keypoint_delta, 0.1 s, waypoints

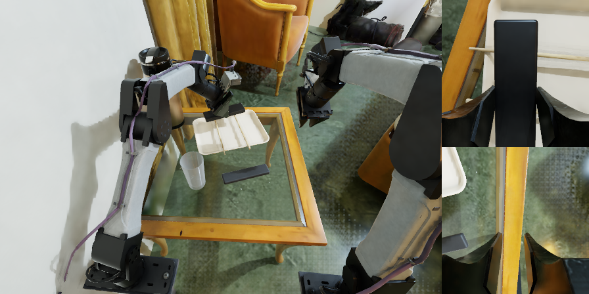R 248 424 497, 1 87 49, 100 0 -1, 28. L -10 483 659, 66 70 27, 30 7 -95, 48. Camera 567, -4 73 69, 100 5 0

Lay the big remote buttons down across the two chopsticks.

R500502500495501499504501498 L508513496494500489513510457
